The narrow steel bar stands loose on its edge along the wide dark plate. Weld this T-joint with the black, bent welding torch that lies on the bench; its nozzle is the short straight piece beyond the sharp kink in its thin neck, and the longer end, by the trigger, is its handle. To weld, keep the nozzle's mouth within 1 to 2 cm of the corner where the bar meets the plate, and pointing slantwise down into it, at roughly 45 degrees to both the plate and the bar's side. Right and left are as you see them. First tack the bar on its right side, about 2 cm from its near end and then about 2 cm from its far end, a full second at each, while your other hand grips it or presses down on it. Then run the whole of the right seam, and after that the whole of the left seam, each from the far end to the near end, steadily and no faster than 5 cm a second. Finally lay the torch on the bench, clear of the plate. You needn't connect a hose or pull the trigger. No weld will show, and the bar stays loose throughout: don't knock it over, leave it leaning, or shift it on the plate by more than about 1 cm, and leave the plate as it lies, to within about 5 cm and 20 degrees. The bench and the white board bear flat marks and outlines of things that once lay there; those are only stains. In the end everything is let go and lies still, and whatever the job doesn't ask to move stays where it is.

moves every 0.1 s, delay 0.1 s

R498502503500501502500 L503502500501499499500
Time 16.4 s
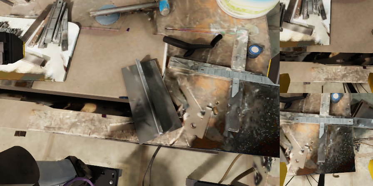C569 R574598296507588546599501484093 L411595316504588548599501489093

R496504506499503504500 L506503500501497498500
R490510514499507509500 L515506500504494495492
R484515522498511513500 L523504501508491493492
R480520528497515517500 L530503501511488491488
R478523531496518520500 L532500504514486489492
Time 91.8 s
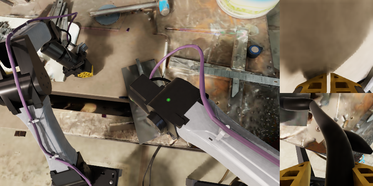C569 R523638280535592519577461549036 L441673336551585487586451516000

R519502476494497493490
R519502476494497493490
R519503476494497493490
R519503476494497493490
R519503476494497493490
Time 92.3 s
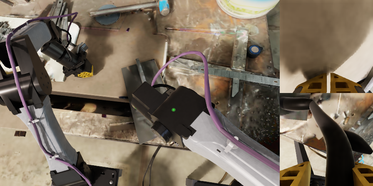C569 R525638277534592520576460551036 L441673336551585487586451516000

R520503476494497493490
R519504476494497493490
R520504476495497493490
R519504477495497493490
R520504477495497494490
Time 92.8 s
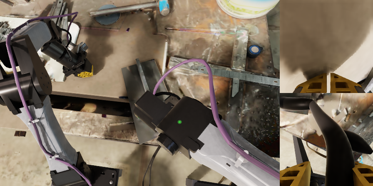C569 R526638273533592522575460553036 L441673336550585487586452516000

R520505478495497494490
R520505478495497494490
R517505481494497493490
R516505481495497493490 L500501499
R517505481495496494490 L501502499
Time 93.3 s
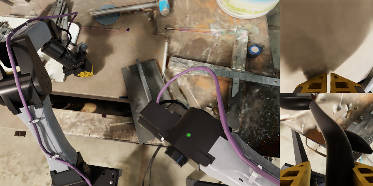C569 R528638270532592523574460555036 L441673336550585487586452515000

R519506479495496494490 L501502499
R519506479495496494490 L501503499499500499500
R518506479495496495490 L501504499
R516505482495497494490 L501504499
R516505483496497494490 L502507499498500498500
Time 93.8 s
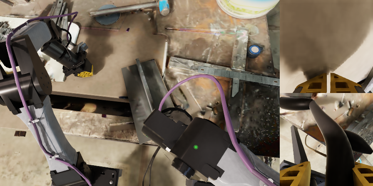C569 R530638267531592525572461557036 L441673336550585487586452515000

R515506484496497495490 L503510499497500498500
R516506484496497495490 L504513499496500498500
R515505486496498495490 L504514497496500498500
R514506486496498495490 L505515495495500498500
R515507485496497495490 L506518495494501498500
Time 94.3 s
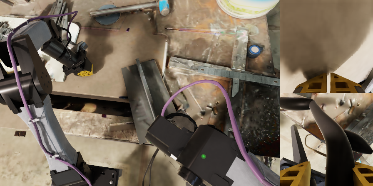C569 R531638265529592526571461558036 L441673337550585487586452515000

R515507484496497495490 L506520494494501497500
R515506485497497496490 L507523494494501497500
R514506485497497496490 L508526494494501498500
R500500500500500500490 L500500500500500500500
R500500500
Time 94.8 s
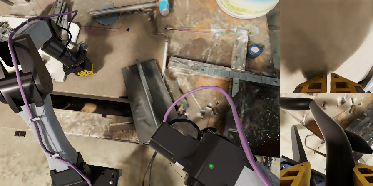C569 R532639263527592528571461559036 L441673337551585486586451516000

hold
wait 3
R503499499501501501490 L501501497
R504497499502501502490 L501500495501499500500
R508493499504503506490 L501500495
R512489500507505509490 L501501495
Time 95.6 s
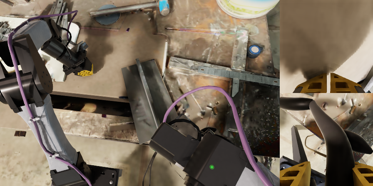C569 R532638263526592529571462559036 L441673337551585486586451516000

R511485506507509508490 L500501496
R509485511505510506490 L500500497
R501485523502512502490 L500501497
R495484532500513500490 L500500497
R493490526499508499490 L500500497
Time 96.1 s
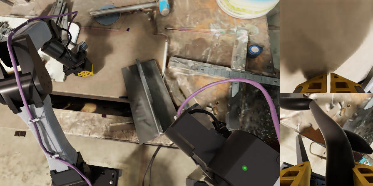C569 R534632268523592532582464545036 L441673337551585487586451516000

R490494527498506498490 L500500497
R489495530498506498490 L500501497
R487495535498507498490 L500500497
R486497538499506499490 L500500497
R486499538499505499490 L500500497
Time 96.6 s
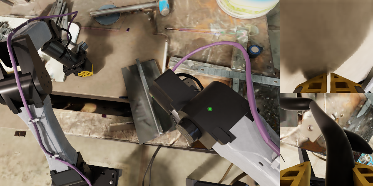C569 R530630282529592525585463538036 L441673337551585487586451516000

R484499540500505500490 L501500497
R484500542501505500490 L501500497
R485501541501504501490 L501500497
R487501540502504501490 L500500498
R488502540502504501490 L500500498
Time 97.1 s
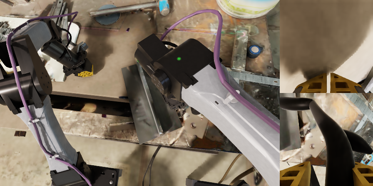C569 R523630298531592522587463532036 L441673336551585487586451515000

R487503541503504502490 L500500498
R488503539503503502490 L500500498
R488503539504503502490 L500500498
R488503541504503502490 L501500498
R490503534504503502490 L501500498
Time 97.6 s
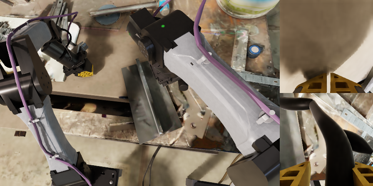C569 R517631315531592524589464526036 L441673336551585487586451516000

R493504531503503502490
R494503528503502502490
R493502530504502502490
R494503528504502502490
R494504526504502502490
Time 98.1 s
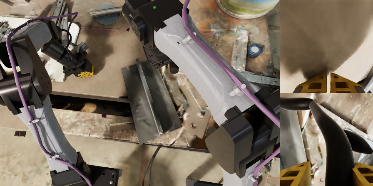C569 R513633328529592527591465521036 L441673336551585487586451516000

R495504526504502502490
R495503526504502502490
R496503524504502502490
R498502519503501502490
R499502515503501501490
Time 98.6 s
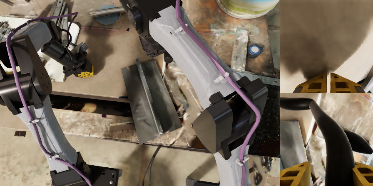C569 R510635338527591531593467518036 L441673336551585487586451516000

R499501513
R498500512503501501490
R498500512503501501490
R500500510
R500500511503501501490
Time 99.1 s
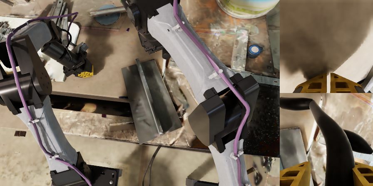C569 R509636341526591532593467516036 L441673336551585487586451516000

R500500511503501501490
R500500509
R500499507
R501499505
R501498505
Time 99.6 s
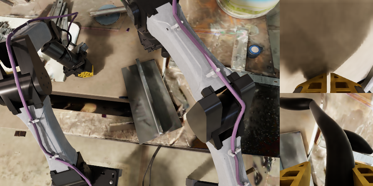C569 R509636343526591533593467516036 L441673336551585487586451516000

R501498505
R501498505
R501498505
R501498505
R501498505
R501498505
R501498505
R501498505
R500498505
R499498504
R499498504
R498498504
R498498504
R498498504
R498499504
R498499504
R499499504
R499499503
R499499503
R499499503
R499499503
R498496504503500500490
R497494505505501500490
R496491506506501500490
R496492506506501500490
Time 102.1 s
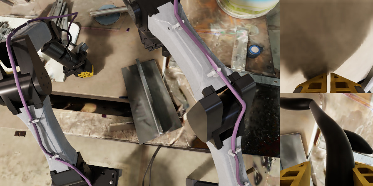C569 R509636344526591534593468515036 L441673336551585487586451516000

R497493502504500500490
R497494498502499500490
R497495495500499500490
R497496492499498500490
R496496489498497500490
R496497486496496500490
R496498483495496500490
R496498480494495500490
R495498479494495500490
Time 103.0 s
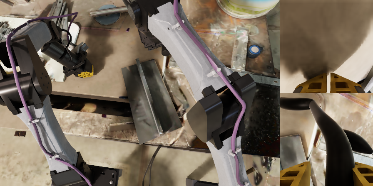C569 R509636344526590534593467514036 L441673336551585487586451516000

R495493480496496500490
R495486482500496500490
R495484481500496500490
R496482480500496501490
R496480483501497501490
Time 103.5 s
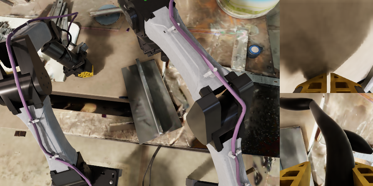C569 R509639341528591530592466518036 L441673336551585487586451516000

R498480484501497501490 L501503500499501500500
R498482485501497501490 L502506500
R498483485 L502509500498501499500
R498484487 L501509500
R498484487501497501490 L502512500497501499500
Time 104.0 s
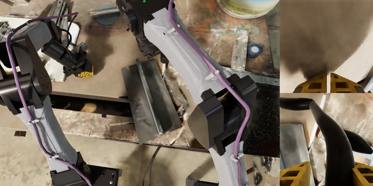C569 R508638338528591530592466519036 L441673336551585487586451516000

R499484486 L502514499496501499500
R498483486501497501490 L503517499496501499500
R497482487502497501490 L504519499495501499500
R497483488502497501490 L504522499494501498500
R500500500500500500490 L500500500500500500500
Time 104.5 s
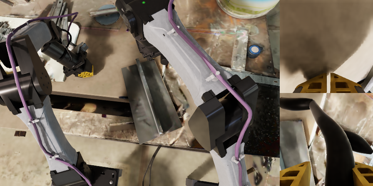C569 R508638337528591530592465520036 L441673336551585487586451516000

R500500500
L500500500
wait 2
R498499496500499500490
R498498493499499499490
R498498491498498499490 L499499501
R499497488498498499490
R498496485497498499490
R498496483497497498490
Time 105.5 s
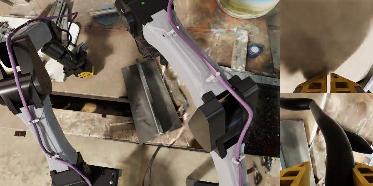C569 R507637337528591530592465520036 L441673336552585487585451516000

R499494481496497498490 L499498501
R500494479496497498490 L499498501
R502491478496497498490 L499498501
R503490477496497498490 L499497501
R503488478497497499490 L499497501
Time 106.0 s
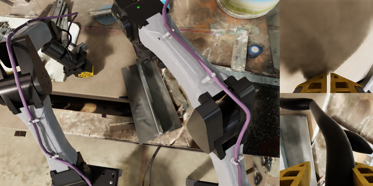C569 R506639334529592528591465523036 L441673336552585487585451516000

R503486478497497499490 L499498501
R503487478497497499490 L499497501
R503488478497497499490 L499498501
R503490478496497498490 L499498501
R504489478497497498490 L499498501
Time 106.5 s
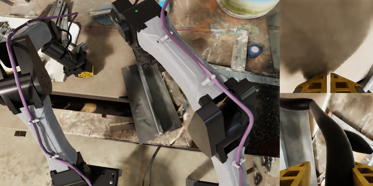C569 R506640331529592526590464525036 L441673336552585487585451516000

R505488477497498499490 L499497501
R507488476496498498490 L499497501
R508486477497498499490 L499497501
R508486477497498499490 L499498501
R507487478497498499490 L499497501
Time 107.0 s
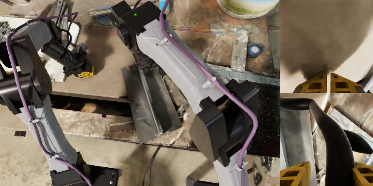C569 R506640328531592525589463527036 L441673336552585487585451516000

R506487480497498499490 L499498501
R506489478497498498490 L499498501
R507490476496498498490 L499497501
R508489475496498498490 L499498501
R508488476496498498490 L499498501
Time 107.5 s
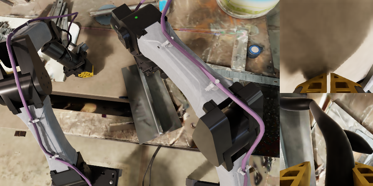C569 R507640325531592523588463528036 L441673336552585487585451516000

R508487478497498499490 L499498501
R508488478496498498490 L499498501
R508489476496498498490 L499498501
R509490475496498498490 L499498501
R510490473495498497490 L499498501
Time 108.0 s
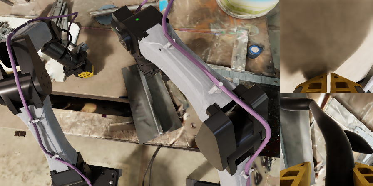C569 R508639323532592523588462529036 L441673336552585487585451516000

R509489475496498498490 L499498501
R509489475496498498490 L499498501
R510490474495498497490 L500498500
R510490474495498497490
R510491474495498497490
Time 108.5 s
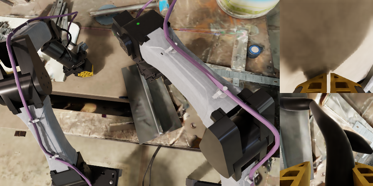C569 R509639320533592522587462531036 L441673336551585487586451516000

R511491472495498497490
R511490472495498497490
R511490473495498497490
R511491473495498497490
R512492473494498497490
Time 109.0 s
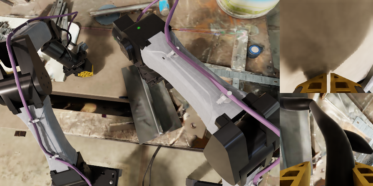C569 R510639316533592521586462532036 L441673336551585487586451516000

R512492473494498497490
R512492473494498497490
R512492472494497497490
R512492471494497496490
R512492471494497496490
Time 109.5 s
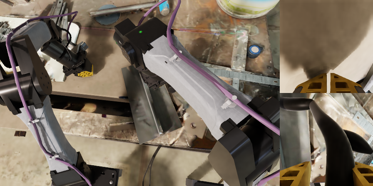C569 R511639313534592519586461534036 L441672336551585487586451516000

R511492472494497496490
R513493472494498496490
R513493472494498496490
R514493471494498496490
R514493471494498496490
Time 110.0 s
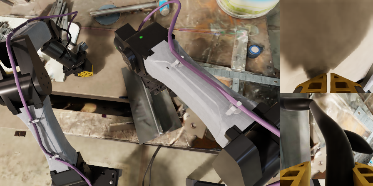C569 R512638310535592519585461535036 L441672336551585487586451516000

R514493471494498496490
R514493472494498496490
R514494472494498496490
R514494471493497496490
R514494471493497496490
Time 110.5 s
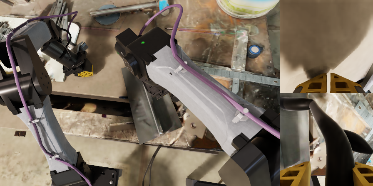C569 R513638306535592518584460537036 L441672336551585487586451516000

R514494471493497496490
R514494471493497496490
R514495471493497495490
R514495470493497495490
R515496470493497495490
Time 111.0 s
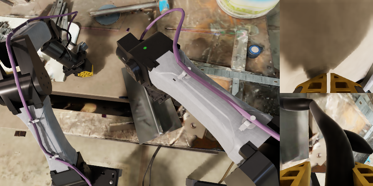C569 R515638303536592518583460538036 L441672336551585487586451516000

R515495470493497495490
R516495471493498495490
R515495471493498495490
R516496471493498495490
R517496470493497495490
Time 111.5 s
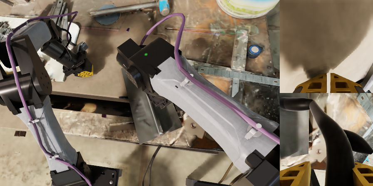C569 R515638300536592517582460540036 L441672336551585487586451516000

R517495471493498495490
R516495471493497495490
R516496471493497495490
R516497470492497494490
R517497470492497494490
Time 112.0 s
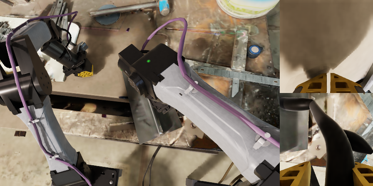C569 R517637296536592517581460542036 L441672336551585487586451516000

R517497471493497495490
R518497470493497495490
R517496471493497495490
R516497472493497495490
R516498471493497494490
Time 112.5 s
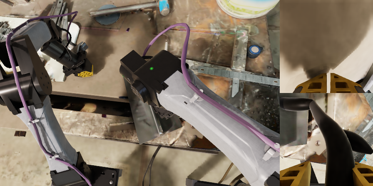C569 R518637293537591517581460543036 L441672336551585487586451516000

R517498471492497494490
R517498472493497494490
R518497472493498494490
R519498471493497494490
R519498471493497494490
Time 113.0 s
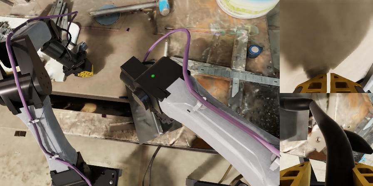C569 R519637290537591518579459545036 L441672336551585487586451516000

R519498471493497494490
R519498472493497494490
R519499472493497494490
R519499472492497494490
R519499472493497494490
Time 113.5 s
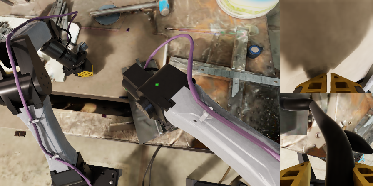C569 R520637286537591518578459547036 L441672336551585487586451516000

R519499472493497494490
R519500471493497494490
R519500472493497494490
R519500472493497493490
R519500472493497493490
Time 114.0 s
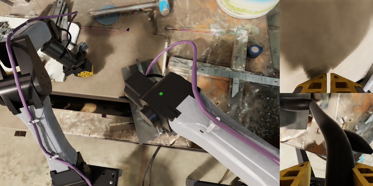C569 R522637282536591519577459549036 L441672336551585487586451516000

R519500473493497494490
R521500473493497494490
R521500473493497494490
R520501472493497494490
R520501472493497493490
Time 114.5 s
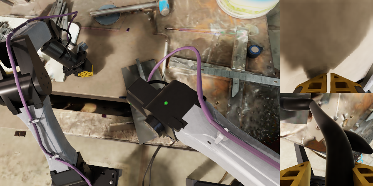C569 R523637279536591520576459551036 L441672336551585487586451516000

R520502473493497493490
R520502473493497493490 L500501500
R521502473493497493490 L500502500
R521502473493497494490 L501503500
R522502474493497494490 L501504501
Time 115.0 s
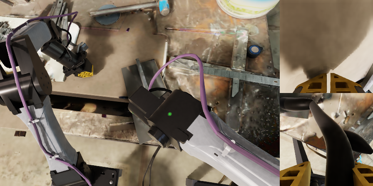C569 R524637276535591521574459553036 L441672336551585486586451516000

R521502474494497494490 L500504501
R520502474494496494490 L501505502499500500500
R520503474494496494490 L501507502
R521503475494497494490 L501509502
R521504475494497493490 L502510502498501499500
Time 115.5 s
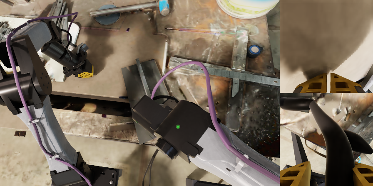C569 R526637272534591522573459555036 L441673335551585486586451516000

R520504475494496493490 L502512502
R521504475494496494490 L503514502
R522504476494497494490 L503516502497501499500
R522505476495497494490 L504518502496501499500
R521506476494496494490 L504519502496501499500
